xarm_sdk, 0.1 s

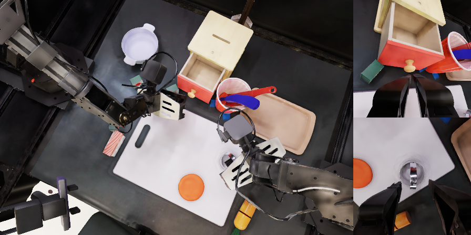R -22 -140 112, 13 20 -97, 84 -54 0, 40. L 79 58 86, 68 -43 -59, -10 -86 50, 2. Camera -118 -12 717, 21 10 -97, 42 -91 0
right.set_servo_cartesian([-21.8, -140.3, 112.1, -179.8, -13.9, 57.1])
right.set_gripper_position(647)
left.set_servo_cartesian([79.2, 57.7, 85.5, 139.6, -38.9, 21.3])
left.set_gripper_position(26)

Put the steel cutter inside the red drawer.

right.set_servo_cartesian([-23.8, -141.4, 108.4, -180.2, -13.9, 57.6])
right.set_gripper_position(637)
left.set_servo_cartesian([79.2, 57.7, 85.4, 139.5, -38.8, 21.4])
left.set_gripper_position(27)
